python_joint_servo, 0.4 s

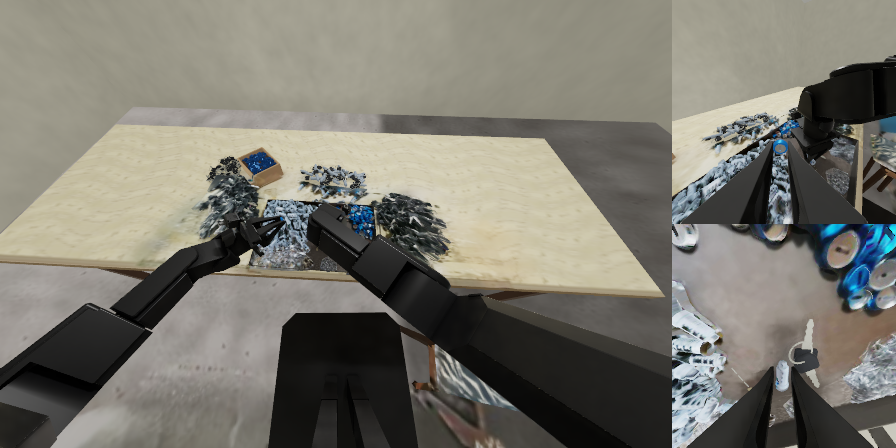R joints -26 -11 50 -61 -34 -81 70, 484 37 14, 0 0 -100, -54 -84 0, 19. L joints 1 -41 -25 87 26 -35 21, 482 180 166, 57 -82 -1, -82 -57 0, 15. Torso joints 34. Base. Camera 216 24 614, 50 0 -87, -1 -100 0
right.servo_j([-0.458, -0.192, 0.879, -1.073, -0.587, -1.417, 1.215])
right.gripper.move(0.019)
left.servo_j([0.020, -0.721, -0.445, 1.523, 0.460, -0.616, 0.370])
left.gripper.move(0.015)
torso.move(0.034)
base.move(0.000, 0.000, 0.000)

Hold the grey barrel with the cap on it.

right.servo_j([-0.474, -0.186, 0.875, -1.067, -0.593, -1.416, 1.214])
right.gripper.move(0.020)
left.gripper.move(0.000)
